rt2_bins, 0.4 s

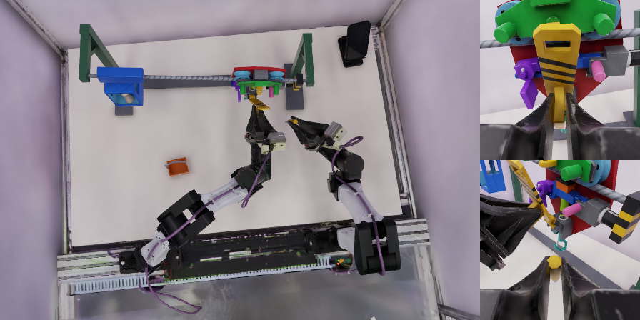R 348 -172 267, 67 70 26, 72 -69 1, 12. L 391 -72 280, 93 -8 37, 1 -97 -22, 10. Camera 40 21 1391, 19 -3 -98, -10 -99 1

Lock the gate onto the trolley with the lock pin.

0 128 128 128 128 128 128 255 131 128 123 129 128 125 255
